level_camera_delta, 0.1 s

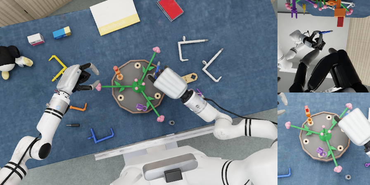R 65 792 138, -53 82 21, -75 -57 34, 9, tips -19 104 110, -36 114 135, -30 83 79, -44 83 63, -60 81 54. L -150 756 131, 97 21 10, -12 6 99, 21, tips 16 99 119, 42 119 139, 32 81 77, 43 81 61, 56 86 48. Camera 1008, 0 99 10, 100 0 0

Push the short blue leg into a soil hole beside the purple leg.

R504508494484501508491t500500500i500500500 L500500500500500500506t500500499
